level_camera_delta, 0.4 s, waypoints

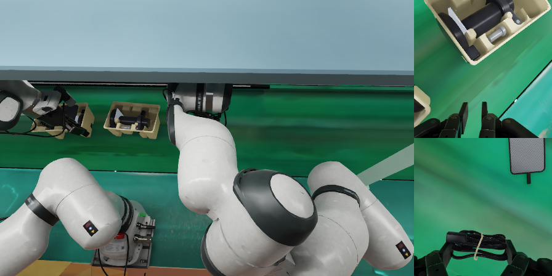R -4 792 496, -3 100 2, 91 2 42, 73. L -513 787 438, 35 94 -1, 69 -27 -67, 23. Camera 931, -2 89 46, 100 3 0

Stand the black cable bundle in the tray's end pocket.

R342474516502449500460 L500500500500500500501
